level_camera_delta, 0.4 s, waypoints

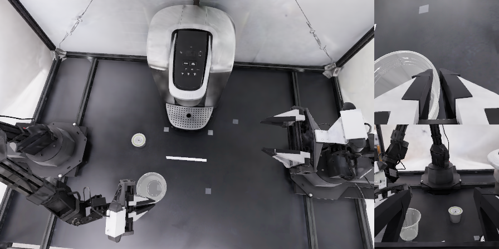R 179 469 152, -99 -9 8, 8 1 100, 61. L -113 712 14, 86 48 14, -3 32 -95, 7. Camera 786, 0 93 36, 100 0 0

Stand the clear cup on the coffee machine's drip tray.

R500500500 L500452504500500500497
